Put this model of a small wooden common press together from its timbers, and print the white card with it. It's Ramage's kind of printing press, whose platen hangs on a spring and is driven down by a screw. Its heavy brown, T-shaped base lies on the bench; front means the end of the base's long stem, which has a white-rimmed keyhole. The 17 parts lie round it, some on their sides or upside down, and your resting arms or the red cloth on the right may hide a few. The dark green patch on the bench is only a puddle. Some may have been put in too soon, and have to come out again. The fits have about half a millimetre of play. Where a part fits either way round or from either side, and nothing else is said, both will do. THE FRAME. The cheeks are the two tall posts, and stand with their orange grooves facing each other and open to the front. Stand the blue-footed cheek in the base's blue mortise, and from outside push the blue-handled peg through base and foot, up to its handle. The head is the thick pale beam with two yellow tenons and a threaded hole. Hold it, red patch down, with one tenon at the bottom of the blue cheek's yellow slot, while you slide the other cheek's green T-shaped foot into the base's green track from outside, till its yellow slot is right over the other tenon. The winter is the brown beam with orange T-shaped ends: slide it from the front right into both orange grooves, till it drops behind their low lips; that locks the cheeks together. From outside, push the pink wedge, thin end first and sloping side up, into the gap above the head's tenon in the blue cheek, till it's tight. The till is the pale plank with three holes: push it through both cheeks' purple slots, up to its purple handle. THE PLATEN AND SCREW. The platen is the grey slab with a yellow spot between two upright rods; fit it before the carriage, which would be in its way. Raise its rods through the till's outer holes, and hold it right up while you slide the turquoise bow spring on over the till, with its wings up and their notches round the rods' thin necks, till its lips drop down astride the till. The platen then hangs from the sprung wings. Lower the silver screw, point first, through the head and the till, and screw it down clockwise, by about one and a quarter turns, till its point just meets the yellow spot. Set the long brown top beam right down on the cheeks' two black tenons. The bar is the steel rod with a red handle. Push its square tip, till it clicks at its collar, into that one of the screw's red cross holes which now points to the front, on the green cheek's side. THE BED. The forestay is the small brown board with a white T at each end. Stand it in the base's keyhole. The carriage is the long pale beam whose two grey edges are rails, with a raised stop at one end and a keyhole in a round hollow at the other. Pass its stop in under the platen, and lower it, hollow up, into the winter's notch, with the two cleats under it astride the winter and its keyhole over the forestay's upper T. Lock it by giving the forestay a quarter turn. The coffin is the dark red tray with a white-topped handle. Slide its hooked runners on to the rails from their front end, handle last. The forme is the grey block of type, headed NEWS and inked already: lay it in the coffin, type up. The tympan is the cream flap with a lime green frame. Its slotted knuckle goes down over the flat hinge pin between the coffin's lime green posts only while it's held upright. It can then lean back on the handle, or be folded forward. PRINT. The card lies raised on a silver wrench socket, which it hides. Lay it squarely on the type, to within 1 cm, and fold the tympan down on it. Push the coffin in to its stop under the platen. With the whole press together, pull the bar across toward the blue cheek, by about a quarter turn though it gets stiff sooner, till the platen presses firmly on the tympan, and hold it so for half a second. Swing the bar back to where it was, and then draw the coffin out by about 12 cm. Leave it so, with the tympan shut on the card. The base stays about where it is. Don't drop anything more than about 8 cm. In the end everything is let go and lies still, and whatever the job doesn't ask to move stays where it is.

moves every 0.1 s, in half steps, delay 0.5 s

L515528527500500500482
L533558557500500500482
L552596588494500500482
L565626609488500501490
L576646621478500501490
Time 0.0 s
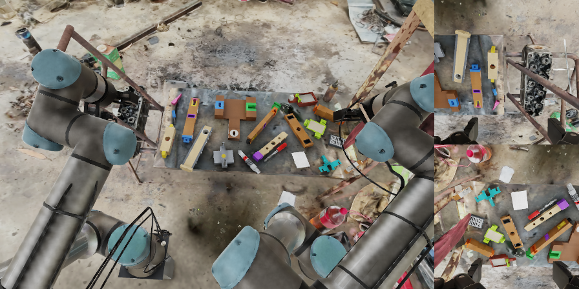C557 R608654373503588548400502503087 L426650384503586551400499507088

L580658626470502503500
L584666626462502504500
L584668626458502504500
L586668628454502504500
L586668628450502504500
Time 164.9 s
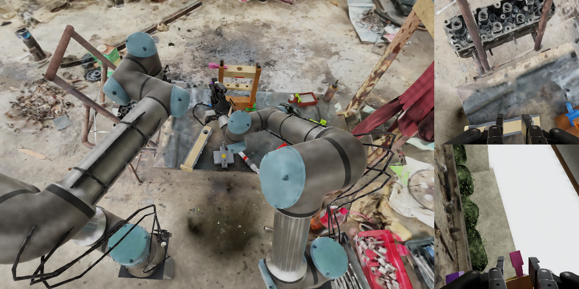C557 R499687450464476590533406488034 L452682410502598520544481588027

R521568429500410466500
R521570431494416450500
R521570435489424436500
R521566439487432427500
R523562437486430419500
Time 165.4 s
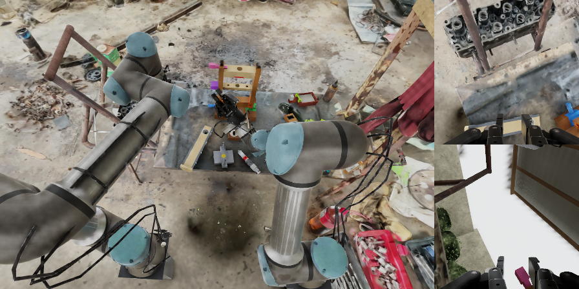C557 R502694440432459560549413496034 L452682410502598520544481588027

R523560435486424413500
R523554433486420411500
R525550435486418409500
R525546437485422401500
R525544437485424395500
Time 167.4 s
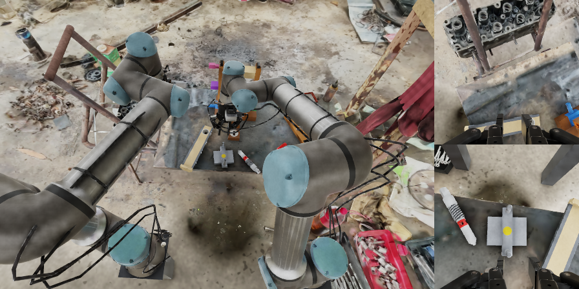C557 R511723406496599486400495493034 L452682410502598520544481588027

R502522498
R502514498
R502510498
R502506498
R500504500
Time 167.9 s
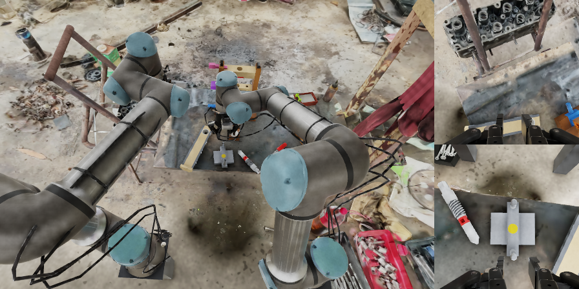C557 R512730406500599490400500493034 L452682410502598520544481588027

hold
hold
hold
hold
hold
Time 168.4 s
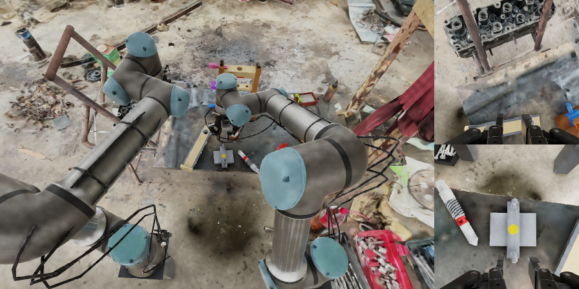C557 R512732406500599490400500493034 L452682410502598520544481588027

R500524502
R502550502
R502574500
R502590498
R502584498
R502574496
R502556496
R502540496
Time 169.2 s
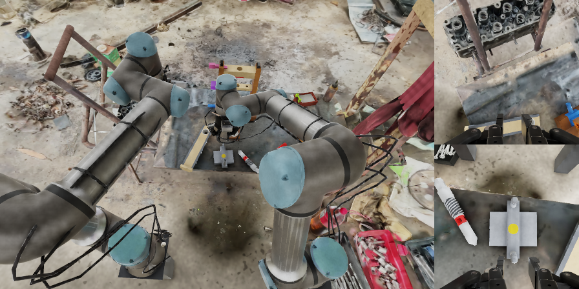C557 R512735406500599490400500493034 L452682410502598520544481588027

R502526498
R502516498
R500508498500500502466
R500504498500500502466
R500504498500500502466
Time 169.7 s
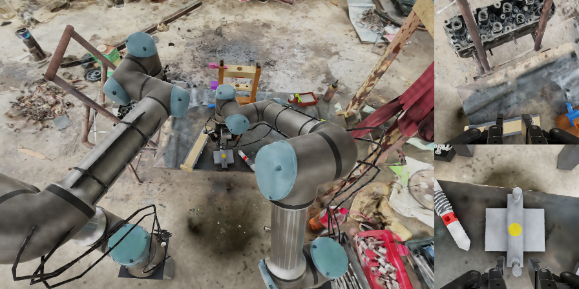C557 R512746406500599490400500493034 L452682410502598520544481588027

hold
R500500500500500500474
R500500500500500500489
R500500500500500500489
R500500500500500500489
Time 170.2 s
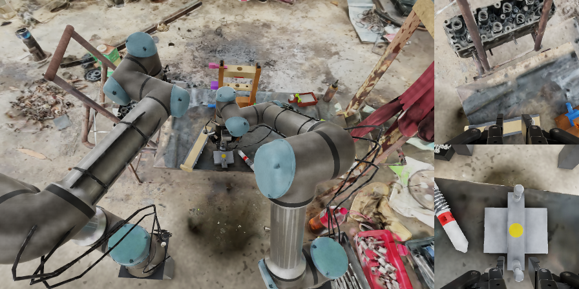C557 R512748406500599490400499493026 L452682410502598520544481588027

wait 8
R500470500500496498490 L506500500502492494540
R500442504500490498490 L510502500505484486540
R503426526500472498490 L528508505511470469540
R504416548502454500490 L542516506516456457540
R508416580502428500490 L571532513521442443540
R513416604502408500490 L593546516525434435538
